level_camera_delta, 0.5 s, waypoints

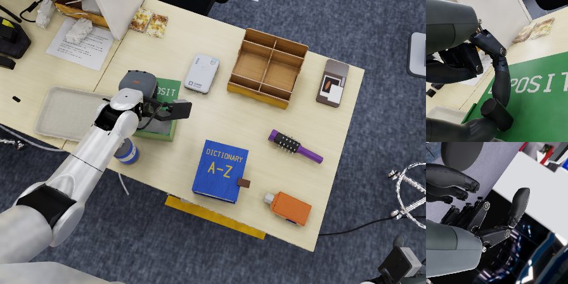R 470 674 -14, 31 21 93, 70 -71 -7, 102, tips 22 85 51, 6 197 128, -22 86 78, -43 102 81, -63 119 75. L -168 778 360, -7 100 3, -16 2 -99, 15, tips 20 -60 64, 14 -127 132, -18 -102 59, -38 -117 64, -56 -130 67. Camera 851, 0 96 30, 100 0 0

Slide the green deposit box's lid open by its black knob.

L501503510499500500485t500500499i500500500
